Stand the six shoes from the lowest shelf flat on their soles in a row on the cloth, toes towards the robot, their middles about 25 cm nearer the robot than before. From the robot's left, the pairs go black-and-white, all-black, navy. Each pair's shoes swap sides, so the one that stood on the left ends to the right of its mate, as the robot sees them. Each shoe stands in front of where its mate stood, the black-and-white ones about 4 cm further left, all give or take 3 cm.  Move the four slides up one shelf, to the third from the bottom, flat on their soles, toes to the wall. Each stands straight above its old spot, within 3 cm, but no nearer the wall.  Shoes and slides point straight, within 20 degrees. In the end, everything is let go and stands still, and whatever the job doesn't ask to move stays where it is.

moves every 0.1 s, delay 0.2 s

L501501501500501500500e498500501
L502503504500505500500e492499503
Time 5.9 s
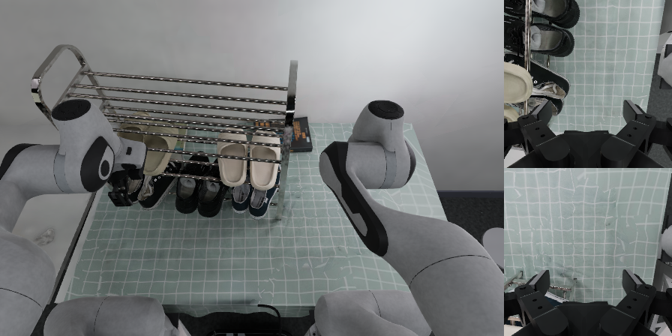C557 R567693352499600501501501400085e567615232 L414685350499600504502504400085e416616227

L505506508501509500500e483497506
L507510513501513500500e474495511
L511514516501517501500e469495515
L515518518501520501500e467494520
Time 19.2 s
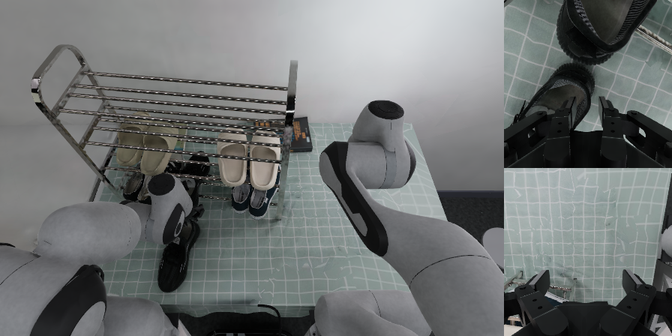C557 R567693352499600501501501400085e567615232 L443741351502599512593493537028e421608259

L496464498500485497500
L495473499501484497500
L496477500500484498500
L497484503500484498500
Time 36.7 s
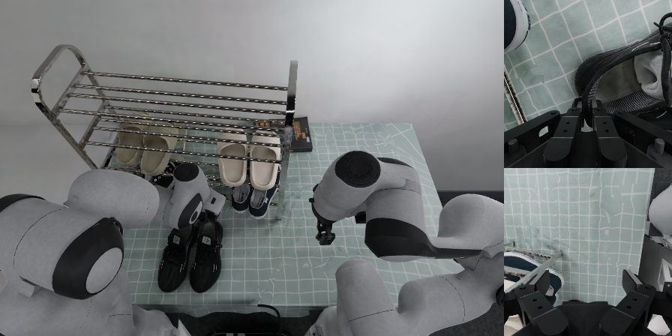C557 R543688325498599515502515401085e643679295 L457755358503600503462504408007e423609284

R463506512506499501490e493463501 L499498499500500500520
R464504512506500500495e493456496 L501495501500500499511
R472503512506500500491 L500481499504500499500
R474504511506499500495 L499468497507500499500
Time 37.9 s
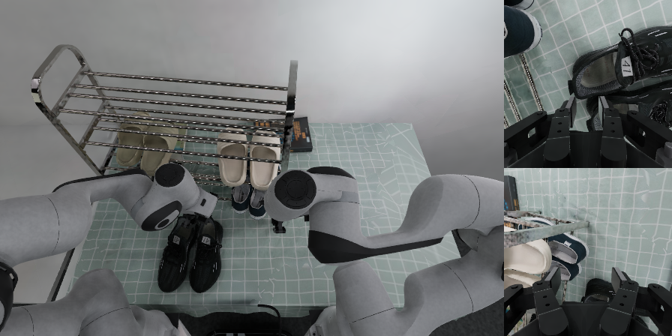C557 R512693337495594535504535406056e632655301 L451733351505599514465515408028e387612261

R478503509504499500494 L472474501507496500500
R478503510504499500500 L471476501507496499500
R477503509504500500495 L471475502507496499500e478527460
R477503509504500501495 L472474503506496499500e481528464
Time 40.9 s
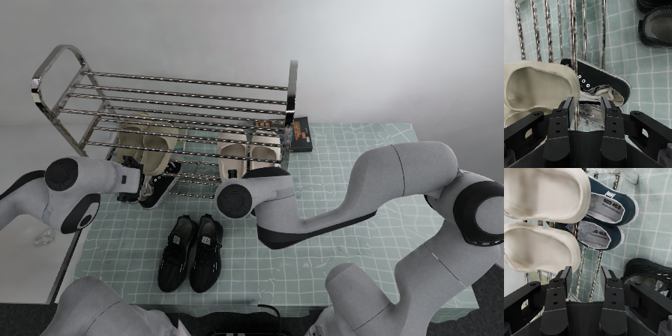C557 R484703358492584554505554416035e608636314 L408702370509587549487550414033e368634228

L498498500
L498498500
L498499500
L498499500
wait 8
R500506508508501499500 L501507508508500499500
R500513515515501499500 L502514516516499498500
R498522520518501499500 L504525521517500498500
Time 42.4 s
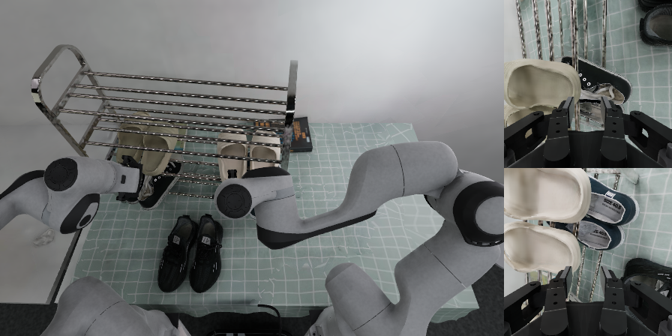C557 R484703359493582557505557418035e606634313 L408701371508585553488553416033e370631230

R497523522515501500500 L503527522514500499500
R497522526508501501500 L503522528508500500500
R495521522 L503522526503500500500
R497513516 L502515519e489496540
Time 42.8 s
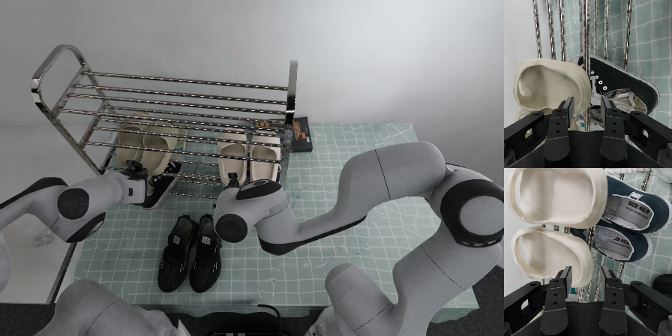C557 R484712368496569573505573432035e600629312 L409711379510572568490569428033e379619242

R498505507501499500478e501509511 L499506510501500499480e481506514
R498501499501499500478e503509509 L498503501500500499480
R499501499500500500469 L498500498500501500470
R500501500500500500478 L500500500500500500479
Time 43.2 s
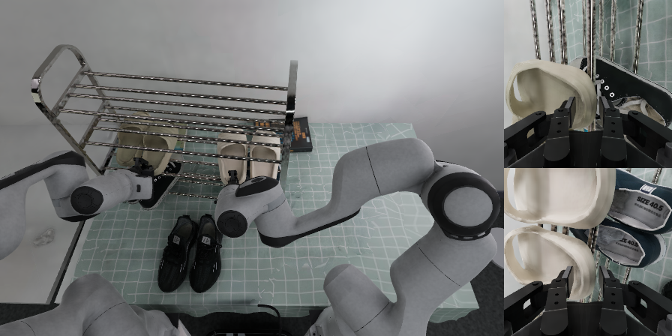C557 R484715372495569573505573432022e598630314 L410715384510572569490569429021e381615256

R500500499500500500484 L501499500500500500483
R500499498500500500484e504508507 L500498500500500500484
R500490495500500500484e508509505 L500489496500500500484
R499481492 L499480493
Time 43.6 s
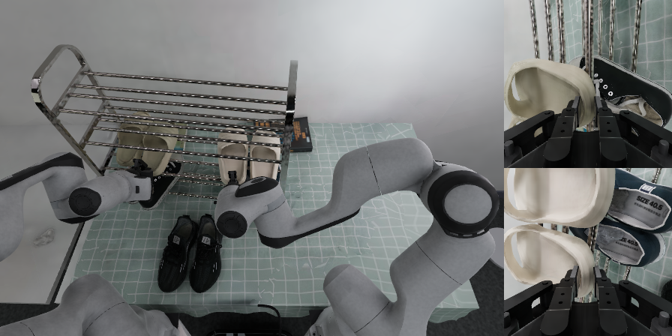C557 R484715372495569573505573432016e599632315 L410715383510572569490569429016e383614254

R499478489 L498479489e508506460
R500480488 L498481486
R501490493 L500487490
R502497498e504505503 L500496498
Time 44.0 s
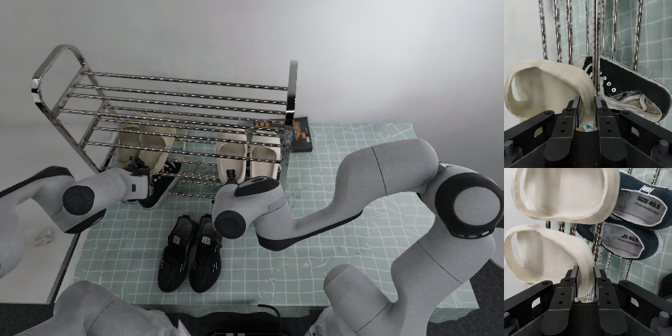C557 R483707368495569573505573431016e602633316 L410707379510572569490569429016e386615246

R502502501 L500503505
L502500504
L500497502
hold
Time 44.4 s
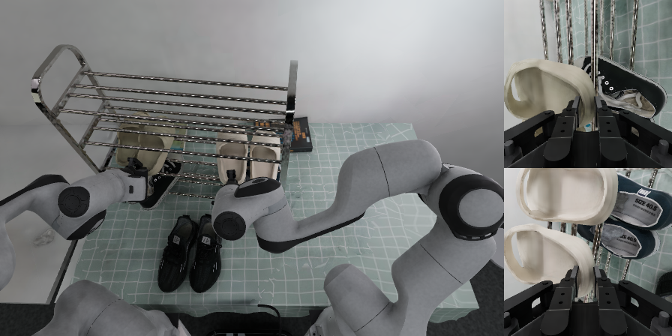C557 R483707367495569572505572431016e602633315 L410706379510572568490569429016e382618240

hold
hold
hold
hold
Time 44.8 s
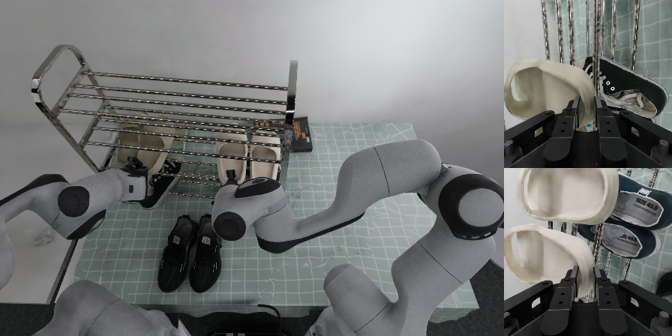C557 R483706367495569573505573431016e602634316 L410706379510572569490569429016e381619239

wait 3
R495494487496501499490 L500495486496500500490
R491488474492502499490 L500489472492500501490
R488482467490503498490 L501485461489500501490
R494488481494502499490 L500491476493499500490
